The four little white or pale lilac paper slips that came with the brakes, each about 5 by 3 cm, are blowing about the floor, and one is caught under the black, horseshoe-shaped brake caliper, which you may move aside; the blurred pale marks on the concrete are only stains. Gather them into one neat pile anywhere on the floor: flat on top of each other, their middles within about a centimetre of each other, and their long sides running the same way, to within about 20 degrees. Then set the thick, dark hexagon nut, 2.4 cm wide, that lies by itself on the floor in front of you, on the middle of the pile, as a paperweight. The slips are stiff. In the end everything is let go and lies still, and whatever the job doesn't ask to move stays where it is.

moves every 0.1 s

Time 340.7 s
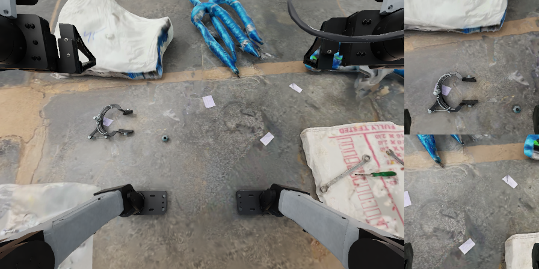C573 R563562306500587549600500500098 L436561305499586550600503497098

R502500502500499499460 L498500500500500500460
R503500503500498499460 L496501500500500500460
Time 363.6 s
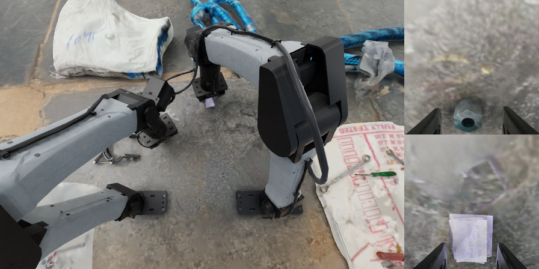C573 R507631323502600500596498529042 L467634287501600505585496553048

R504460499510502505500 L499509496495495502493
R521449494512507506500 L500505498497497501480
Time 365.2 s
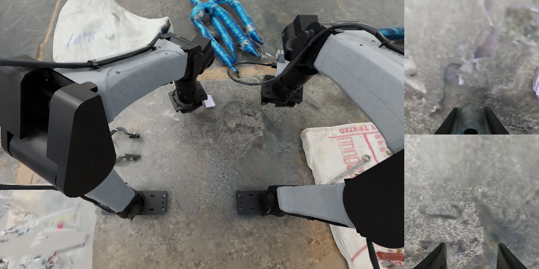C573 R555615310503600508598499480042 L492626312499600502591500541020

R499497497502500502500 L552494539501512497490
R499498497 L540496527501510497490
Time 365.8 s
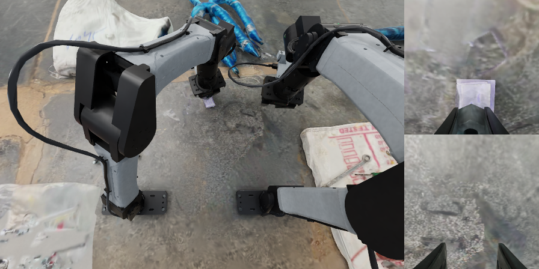C573 R554614309501600509598500481042 L505628324502600505595497531020

L505507496496501500490
L505503496497501500490
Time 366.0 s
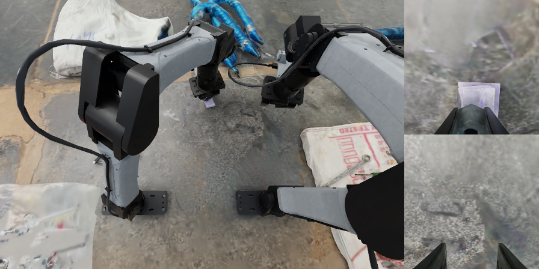C573 R554614309501600510598501481042 L504630323501600503595499531020

L506500497
L506499498
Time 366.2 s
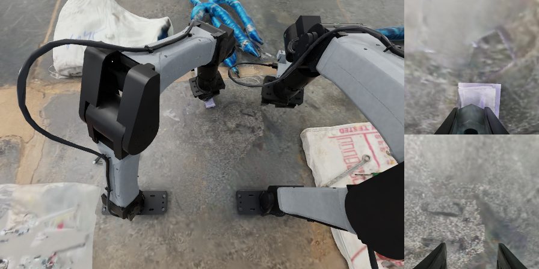C573 R554614309501599510598501481042 L504630323500600502595499531020

L506499498
L506499498
L506498498
L506498498
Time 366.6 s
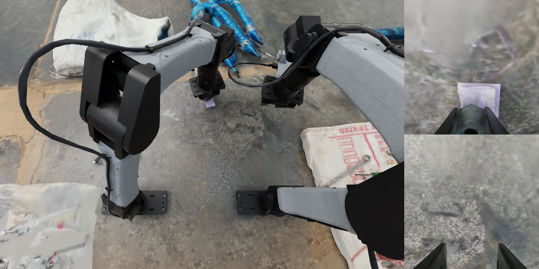C573 R554614309501599510598501481042 L505630323500600502595499531020

L506498498
L503499498
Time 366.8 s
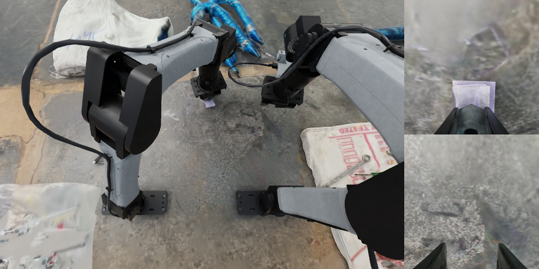C573 R554614309501599510598501481042 L506630323501600502595499530020

L501499498
hold
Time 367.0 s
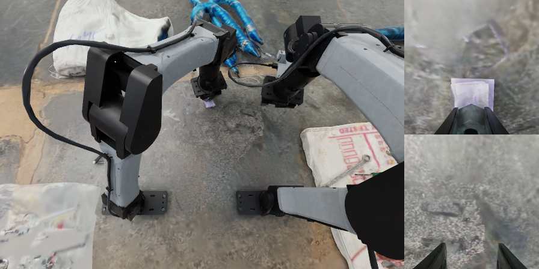C573 R554614309501599510598501481042 L506630323501600501595498530020

hold
hold
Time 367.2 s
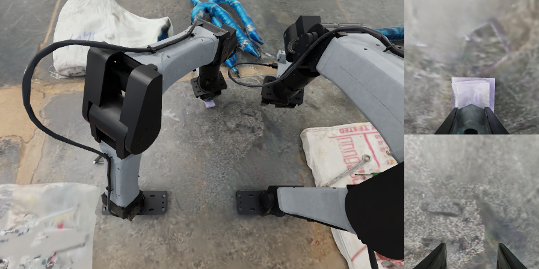C573 R554614309501599510598501481042 L506630323501600501595499530020

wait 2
L500503500499500500490
L499506500
L499506500499500501514
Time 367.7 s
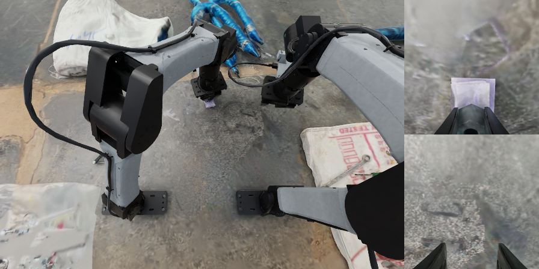C573 R554614309501599510598501481042 L506630322501600500595499530020

L499505500499500501510
L499502500500500501522
